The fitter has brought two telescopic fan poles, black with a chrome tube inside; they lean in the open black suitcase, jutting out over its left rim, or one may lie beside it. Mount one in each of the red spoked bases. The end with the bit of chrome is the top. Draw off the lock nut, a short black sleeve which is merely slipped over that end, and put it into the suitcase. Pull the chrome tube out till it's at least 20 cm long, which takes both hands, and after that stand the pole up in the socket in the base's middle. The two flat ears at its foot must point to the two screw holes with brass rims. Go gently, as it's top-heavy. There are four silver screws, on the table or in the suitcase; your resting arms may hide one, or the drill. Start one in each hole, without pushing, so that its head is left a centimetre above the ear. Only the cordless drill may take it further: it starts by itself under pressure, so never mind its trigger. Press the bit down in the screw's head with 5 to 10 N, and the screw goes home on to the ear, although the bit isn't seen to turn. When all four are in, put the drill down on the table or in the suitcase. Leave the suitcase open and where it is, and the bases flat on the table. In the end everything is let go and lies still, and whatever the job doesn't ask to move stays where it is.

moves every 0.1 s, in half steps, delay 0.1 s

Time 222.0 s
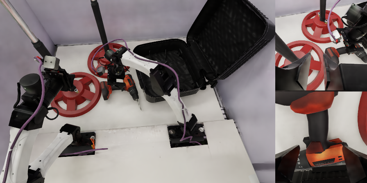C561 R462700375464593498488498599089 L426635346510527596599499490026

R485542489498498506492
R479544489498498508500
R474544493500500506495
R476542495
R480540495
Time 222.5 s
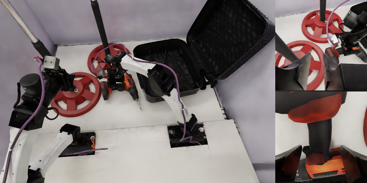C561 R460707374462592497487498599079 L426635346510527596599499490026

R488530495
R492524496
R492520496
R494524496
R494526494
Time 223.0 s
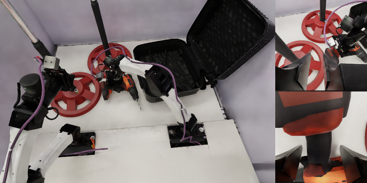C561 R457711374461592497486497599078 L426635346510527596599499490026

R496528494
R496526492
R500520494
R500514494
R502510494
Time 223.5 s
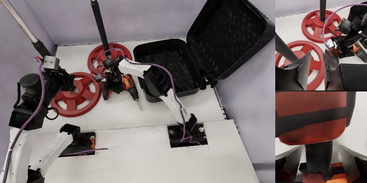C561 R456714373461592497486497599078 L426635346510527596599499490026

R504510494
R504508494
R504508494
R504506494
R500504496
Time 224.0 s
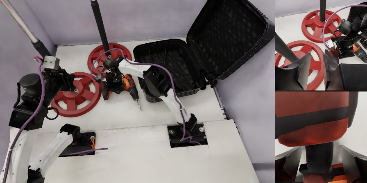C561 R456715373461592497487498599078 L426635346510527596599499490026

hold
hold
hold
R500500498500498502460
R500500498500498502460
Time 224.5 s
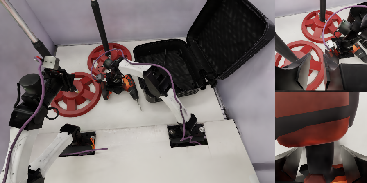C561 R456715373461592497488498599073 L426635346510526596599499490026

R500500498498498500460
R504496498498498500460
R504496498498498500460
R504496498498498500460
R504496498
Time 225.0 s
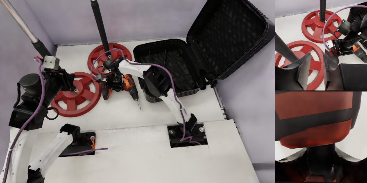C561 R456715373461592497488498599045 L426635346510526596599499490026

R504496498
R504496498
R504496498
R504496498
R504496498
R504496498
R504496498
R504496498
R504496498
R502496498
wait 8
R498490500
R498482500
R498464500
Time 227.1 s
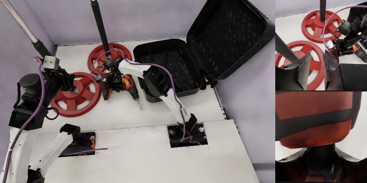C561 R456715373461592496486498599045 L426635346510526596599499490026

R498446500
R498428494502512502490
R499410488502520502490
R493402476506536504490
R492394461510550507490
